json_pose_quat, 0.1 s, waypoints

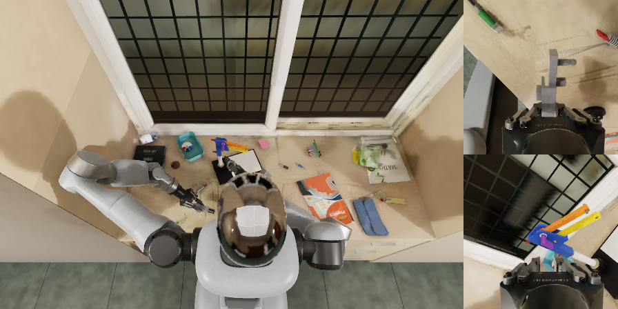R 422 65 295, 81 44 -39, -7 -58 -81, 22. L 264 194 90, -27 -65 -71, 94 -35 -3, 23. Camera -151 26 1309, 50 2 -86, 0 -100 -2
{"right": {"position": [0.422, 0.065, 0.295], "rotation": [0.393, -0.798, 0.238, -0.390], "gripper": 0.022}, "left": {"position": [0.264, 0.194, 0.090], "rotation": [0.203, 0.757, 0.531, -0.321], "gripper": 0.023}}

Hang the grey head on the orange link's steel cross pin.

{"right": {"position": [0.418, 0.056, 0.305], "rotation": [0.386, -0.815, 0.170, -0.397], "gripper": 0.030}, "left": {"position": [0.278, 0.155, 0.116], "rotation": [0.188, 0.777, 0.520, -0.301], "gripper": 0.000}}
